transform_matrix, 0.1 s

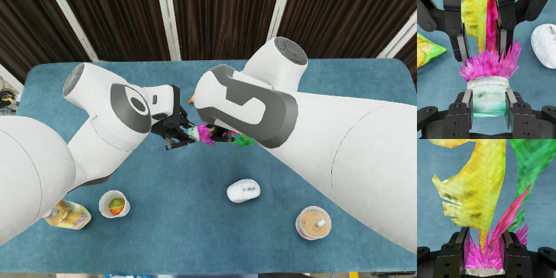R 442 2 178, -7 42 -91, -99 -17 0, 27. L 433 60 177, 4 -57 -82, -100 -5 -1, 25. Camera 148 -6 864, 36 2 -93, 2 -100 -2
right matrix: 0.154 -0.986 -0.068 0.442 -0.894 -0.168 0.416 0.002 -0.421 -0.003 -0.907 0.178; gripper: 0.027
left matrix: 0.040 -0.999 0.037 0.433 -0.820 -0.054 -0.569 0.060 0.570 -0.007 -0.821 0.177; gripper: 0.025

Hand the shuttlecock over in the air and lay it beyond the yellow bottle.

right matrix: 0.148 -0.987 -0.065 0.442 -0.895 -0.161 0.416 0.002 -0.421 -0.003 -0.907 0.178; gripper: 0.068
left matrix: 0.042 -0.998 0.036 0.433 -0.820 -0.055 -0.569 0.060 0.570 -0.005 -0.821 0.177; gripper: 0.000
